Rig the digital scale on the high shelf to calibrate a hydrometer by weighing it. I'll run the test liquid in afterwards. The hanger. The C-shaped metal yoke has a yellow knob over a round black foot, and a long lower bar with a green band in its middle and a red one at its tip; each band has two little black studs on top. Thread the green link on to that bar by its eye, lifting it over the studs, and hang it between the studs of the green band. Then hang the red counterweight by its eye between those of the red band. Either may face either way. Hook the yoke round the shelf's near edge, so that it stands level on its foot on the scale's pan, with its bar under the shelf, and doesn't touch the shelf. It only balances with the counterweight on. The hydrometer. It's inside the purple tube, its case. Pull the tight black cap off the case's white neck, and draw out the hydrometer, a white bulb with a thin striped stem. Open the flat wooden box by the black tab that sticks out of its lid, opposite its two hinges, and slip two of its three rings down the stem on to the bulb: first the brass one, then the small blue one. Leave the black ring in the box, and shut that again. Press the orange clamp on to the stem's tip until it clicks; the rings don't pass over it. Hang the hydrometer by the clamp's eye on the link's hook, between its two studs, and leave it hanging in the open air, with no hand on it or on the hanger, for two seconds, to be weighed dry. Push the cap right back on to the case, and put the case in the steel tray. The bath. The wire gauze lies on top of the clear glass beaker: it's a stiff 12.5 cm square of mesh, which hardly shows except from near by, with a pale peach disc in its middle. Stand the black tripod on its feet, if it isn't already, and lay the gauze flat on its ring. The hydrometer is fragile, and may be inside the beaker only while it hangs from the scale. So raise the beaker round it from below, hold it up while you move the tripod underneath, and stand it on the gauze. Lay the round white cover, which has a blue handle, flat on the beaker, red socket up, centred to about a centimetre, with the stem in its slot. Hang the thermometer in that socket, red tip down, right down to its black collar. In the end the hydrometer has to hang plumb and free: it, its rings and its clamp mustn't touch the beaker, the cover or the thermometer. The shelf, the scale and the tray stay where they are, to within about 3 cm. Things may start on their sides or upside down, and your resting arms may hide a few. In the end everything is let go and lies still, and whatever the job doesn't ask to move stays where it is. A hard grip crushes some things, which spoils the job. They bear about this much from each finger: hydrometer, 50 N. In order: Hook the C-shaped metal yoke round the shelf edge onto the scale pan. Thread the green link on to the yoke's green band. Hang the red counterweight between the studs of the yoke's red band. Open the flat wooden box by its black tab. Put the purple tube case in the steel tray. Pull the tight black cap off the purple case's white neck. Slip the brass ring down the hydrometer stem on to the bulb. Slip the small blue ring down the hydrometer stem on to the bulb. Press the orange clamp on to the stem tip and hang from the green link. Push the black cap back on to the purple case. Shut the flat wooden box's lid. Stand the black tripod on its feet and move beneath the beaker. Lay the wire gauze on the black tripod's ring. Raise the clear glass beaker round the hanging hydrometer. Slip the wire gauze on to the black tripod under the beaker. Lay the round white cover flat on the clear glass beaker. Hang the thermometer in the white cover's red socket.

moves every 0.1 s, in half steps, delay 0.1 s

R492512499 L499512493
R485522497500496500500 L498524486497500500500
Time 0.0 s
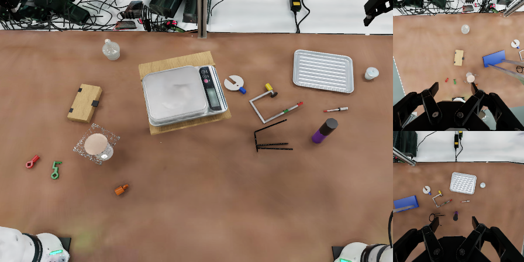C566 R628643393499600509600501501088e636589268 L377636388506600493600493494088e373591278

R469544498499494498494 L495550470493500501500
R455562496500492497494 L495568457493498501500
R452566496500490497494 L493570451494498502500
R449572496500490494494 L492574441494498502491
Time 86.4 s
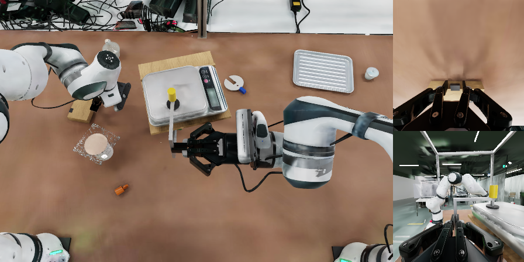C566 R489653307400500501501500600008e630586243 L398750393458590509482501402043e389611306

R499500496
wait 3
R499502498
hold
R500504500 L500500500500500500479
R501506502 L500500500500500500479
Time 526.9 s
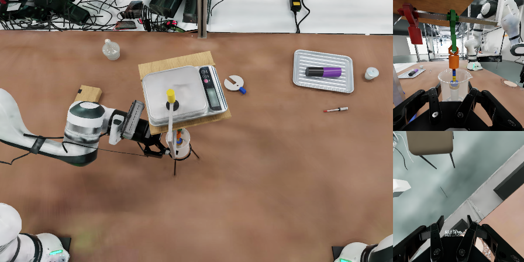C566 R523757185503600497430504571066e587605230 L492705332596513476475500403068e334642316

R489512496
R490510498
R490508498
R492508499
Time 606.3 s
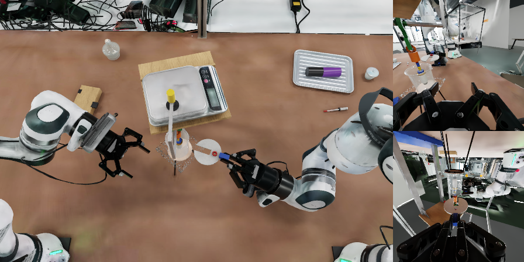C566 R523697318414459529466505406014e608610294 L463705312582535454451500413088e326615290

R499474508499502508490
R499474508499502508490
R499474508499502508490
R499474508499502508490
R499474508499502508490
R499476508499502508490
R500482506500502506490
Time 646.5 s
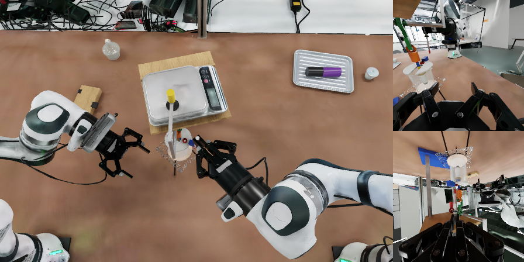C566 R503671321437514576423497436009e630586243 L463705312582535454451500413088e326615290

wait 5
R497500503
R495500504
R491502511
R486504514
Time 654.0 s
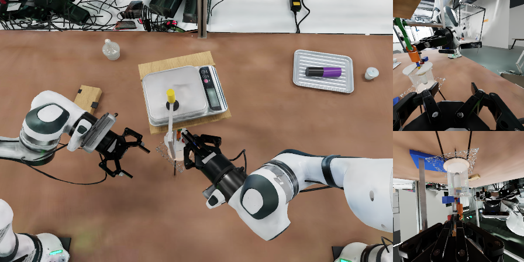C566 R494683330437515576423496437009e615590256 L463705312582535454451500413088e326615290

R500518500500500497491
R499518498
R497518500
R497518500
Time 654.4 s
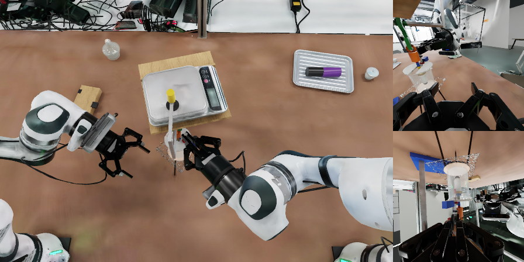C566 R494686330437516576423496437009e614591257 L463705312582535454451500413088e326615290

R498516501
R498516501
R498514501
R498512501
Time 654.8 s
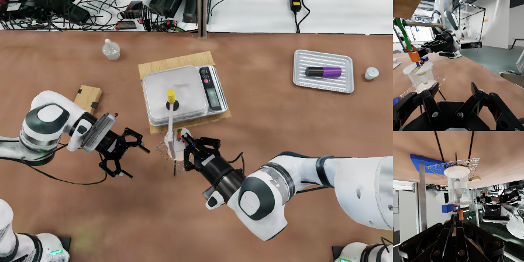C566 R494688330437516576423496437009e612591258 L463705312582535454451500413088e326615290

R497510500
R497506500
R497504500
hold
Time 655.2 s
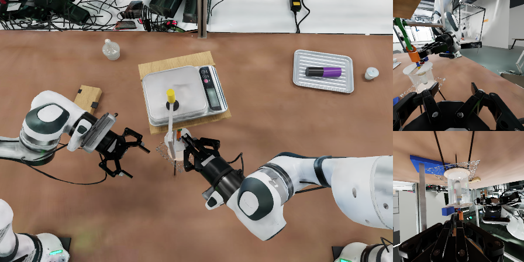C566 R494690331437516576423496437009e611592258 L463705312582535454451500413088e326615290

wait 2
R500500500500500497491
hold
R500502500498500494491
R500502500496500493491
R500504500495500491491
R501504502495500491491
R505502503497500490491
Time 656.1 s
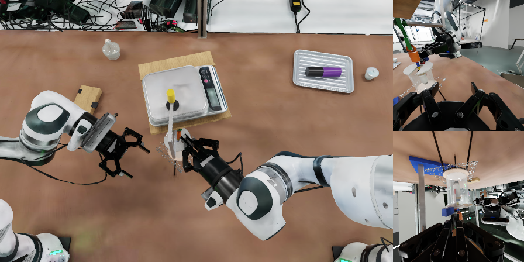C566 R493690330436517575423496436009e611592259 L463705312582535454451500413088e326615290

R507502505498502491491
R507500505498502491491
R508500503501502492491
R508500503501502492491
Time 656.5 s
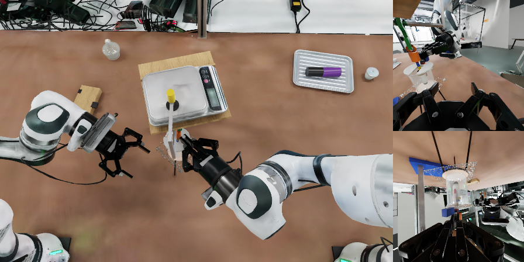C566 R493690330436519575423495436009e611592259 L463705312582535454451500413088e326615290

R508500503501502492491
R508500503499502493491
R508500503499502493491
R508500503499502493491
R508500503499502493491
R508500503499502493491
R508500503499502493491
R508500503499504496491
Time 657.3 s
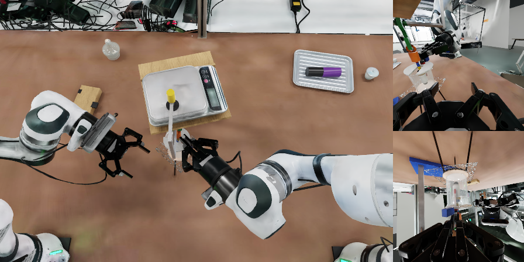C566 R492690330436520574424497435009e611592259 L463705312582535454451500413088e326615290

R511500504
R511500504
R510500502
R510500502500504497514
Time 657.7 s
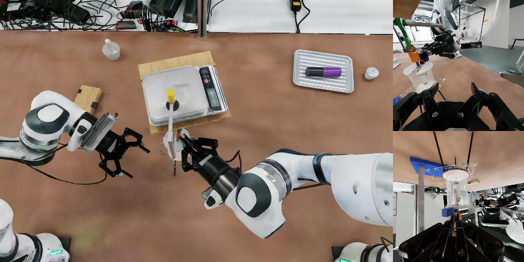C566 R492690330436520574424498435009e611592259 L463705312582535454451500413088e326615290

R510500502500504497513
R510500502499504498513
R510498502
R510498502
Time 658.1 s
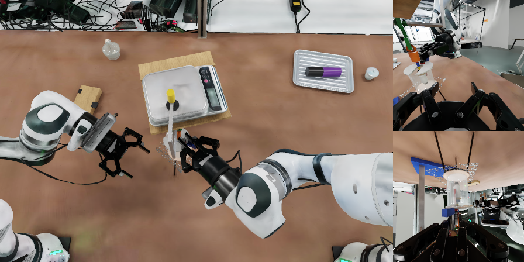C566 R492691330437520575424498435022e611592259 L463705312582535454451500413088e326615290

R510498502
R508498501
R508496501
R507496499
R507496499
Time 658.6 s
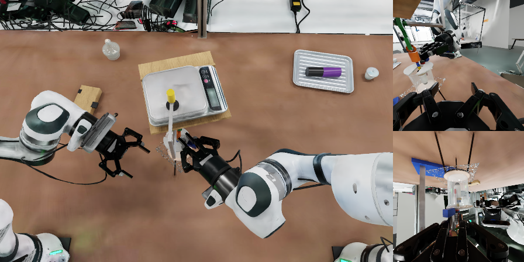C566 R493691331437521575423498436022e611592259 L463705312582535454451500413088e326615290

R507496499
R509496498
R509496495
R515494490
R518494484
R523492478
R529488473
R537486463
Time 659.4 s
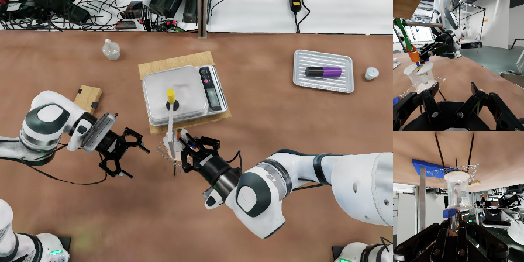C566 R493691331437522575423497436022e611592259 L463705312582535454451500413088e326615290

R543484455
R554482446
R562480440
R566478439
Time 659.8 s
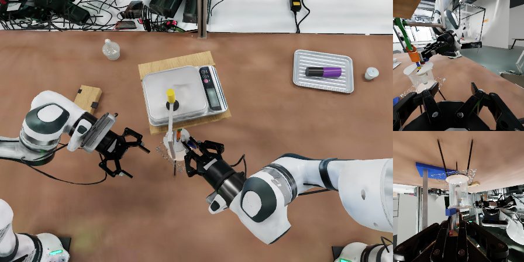C566 R496691328438522575423497437022e613591257 L463705312582535454451500413088e326615290

R564476443
R559476449
R555478456
R547482463
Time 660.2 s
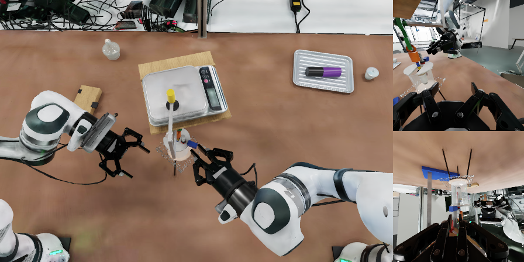C566 R502691321438523575423498436022e619589251 L463705312582535454451500413088e326615290

R541484465
R537484469
R532484470
R531484471
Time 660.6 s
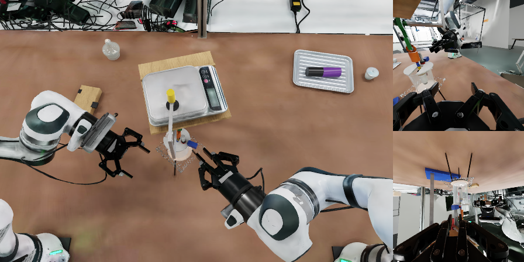C566 R506690318438523575423499436022e622588248 L463705312582535454451500413088e326615290

R532484470
R528484474
R526484478
R521484482
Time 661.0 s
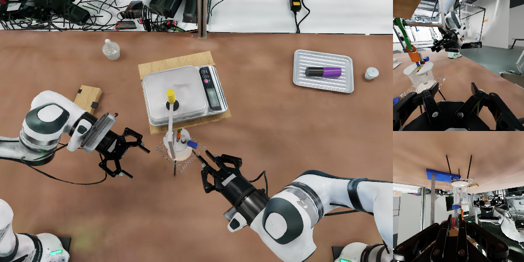C566 R508690316438523575423499436022e624587247 L463705312582535454451500413088e326615290

R518484484
R518486484
R518486484
R518486484
R517486486
R517486486
R517486486
R517486486
R517486486
R515486484
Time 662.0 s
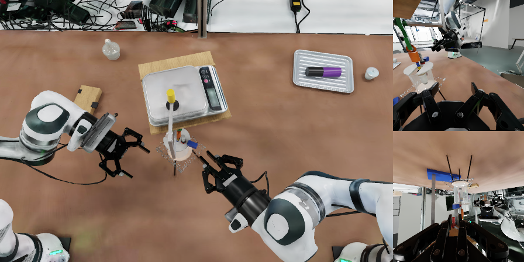C566 R509690316438523575423499436022e625587246 L463705312582535454451500413088e326615290

R512488490
R508492494
R503496497
hold
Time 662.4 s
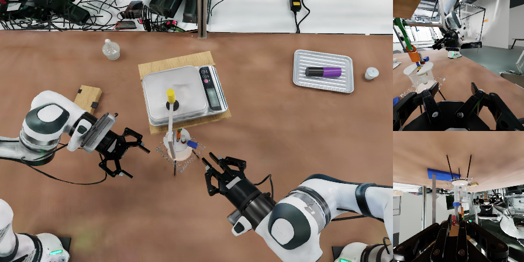C566 R510688314438522575423499437022e627587244 L463705312582535454451500413088e326615290

hold
hold
L503498500499500498500
L506496500497500497500
L512492498496498493500
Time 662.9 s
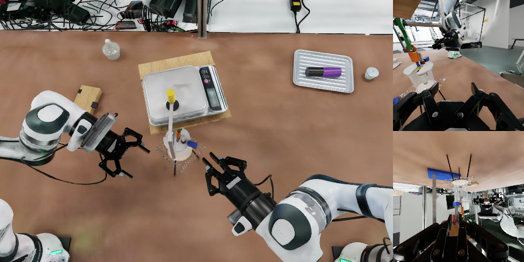C566 R511688314438521575423498437022e628587244 L463705312582535454451500413088e326615290

L517488499492496488500
L524484498491496484500
L530482498489494481500
L534482497489492478500
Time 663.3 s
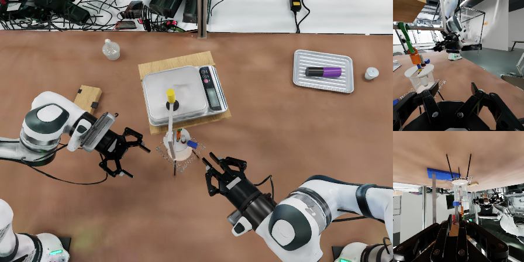C566 R511687314438521575423498437022e628587244 L464703311583530454452500412088e324618291

L538482499489492478500
L538484499491492477500
L538486499492492478500
L537490503494492481500
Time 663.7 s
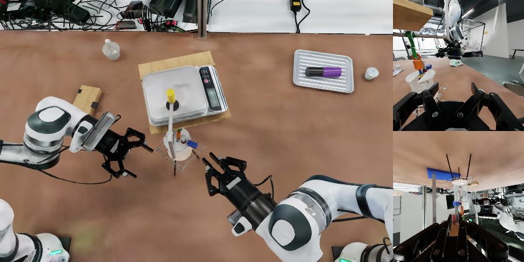C566 R511687314438521575423498437022e628587244 L468699311587520455454499411088e320625294

L536492506494494484500
L528498505498496488500
L528502511499496493500
L526506515
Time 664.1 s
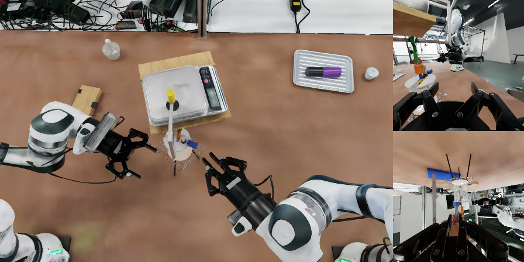C566 R511687314438521575423498437022e628587244 L471697310589512456456499410088e318631297

L523508515
L523508515
L523510515
L523510515
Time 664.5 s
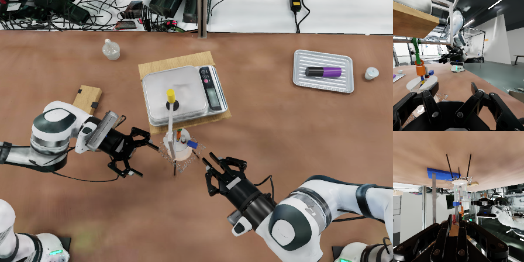C566 R511687314438521575423498437022e628587244 L472696311589511456456499410088e319632298

L522510513
L519510510
L516510507
L514510507
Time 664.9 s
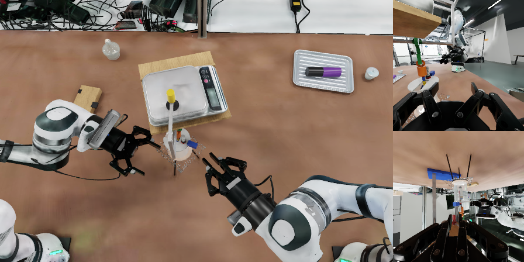C566 R511688314438521576423498437022e627587244 L473696312589511456456499410088e320632299

L514510507
L514510507
L512510505
L512510505
L512510505
L512510505
L512510505
L512510505
L508508503
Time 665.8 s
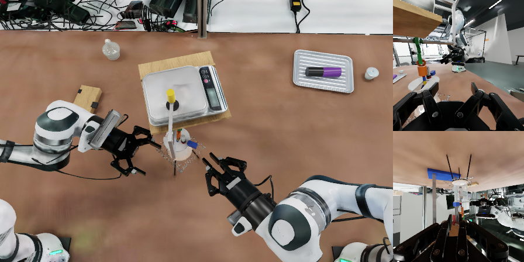C566 R511688314438521576422498437022e627587244 L474697313590511457457499410088e320632300

L505504503
L503502503
hold
hold
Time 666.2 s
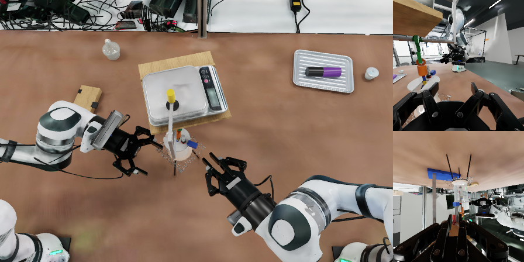C566 R511688314438521576423498437022e627587244 L475697313590511457457499410088e321632301

hold
hold
hold
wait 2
L501500502
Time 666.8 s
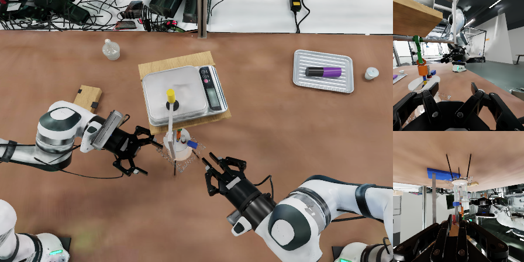C566 R510688314438521576423498437022e627587244 L475698313590511457457500410088e321632301

L503500503
L503500503
L505500503
L505500503
L505500503
L505500503
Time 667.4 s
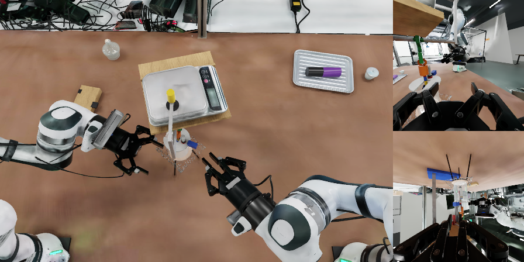C566 R510688314438521576423498437022e627587244 L476698314590511457457500410088e322633302

L504500505
L504500505
L504500505
L505500503
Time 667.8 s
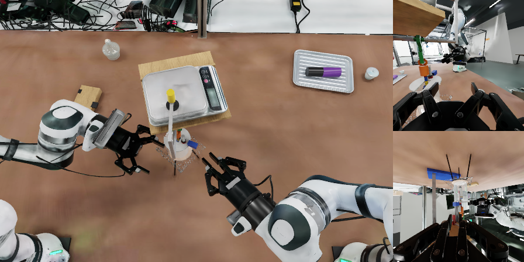C566 R510688314438521576423498437022e627587244 L476698314590511457457500410088e322633302

L504500502
hold
hold
hold
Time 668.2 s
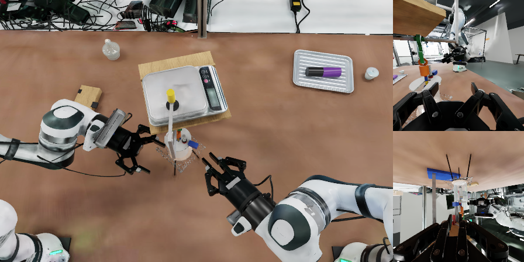C566 R510688314438521576423498437022e627587244 L477698314590511457457500410088e323633303

hold
L498498501
L496498498
L492498494
L487498490
L474500488
L463502487
L444506487
L427508486
L416512485
L413516482
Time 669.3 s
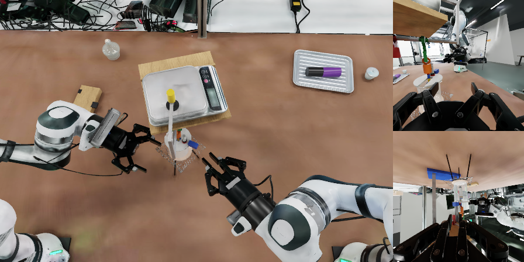C566 R510688314438521576423498437022e627587244 L473698316591509459459499409088e320633300

L421518481504506505500
L431520477505508506500
L441522474505508509500
L450522472505510509500
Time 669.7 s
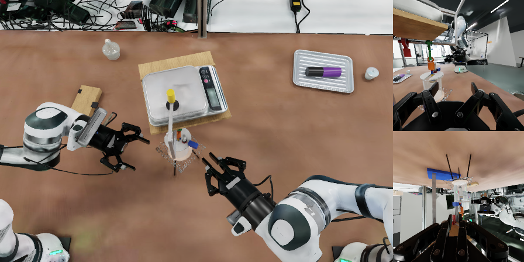C566 R510688314438521576423498437022e627587244 L464698317592506461461500408088e314633294

L454522471505510509500
L454522471505510509500
L460520471505510509500
L458520473505508509500
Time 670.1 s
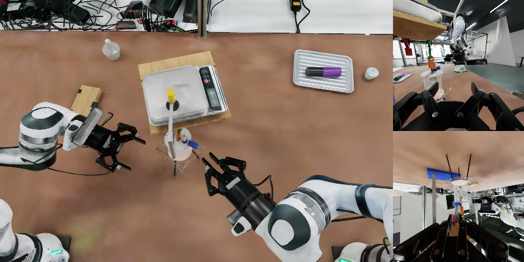C566 R510688314438521576423498437022e627587244 L461699317592507460460500408088e313632291

L458520473504508507500
L460520471504508507500
L464518470504510507500
L470516471504510507500
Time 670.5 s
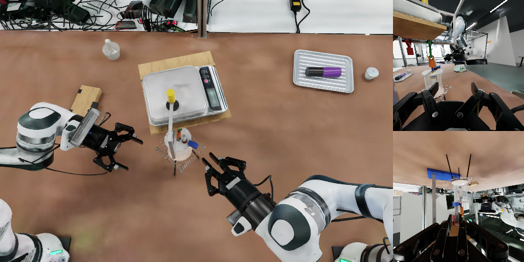C566 R510688314438521575423498437022e627587244 L459699317592507461461500408088e313631290

L473516471503510510500
L474516472503508510500
L474516472503508510500
L474516472503508510500
L475514471503508510500
L475514471504508507500
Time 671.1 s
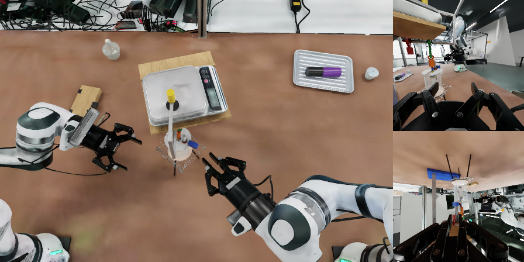C566 R510688314438521575423498437022e627587244 L459700317592507460460500408088e313631290

L476512475502508509500
L480510480504508507500
L483508480502506506500
L484508482502506506500
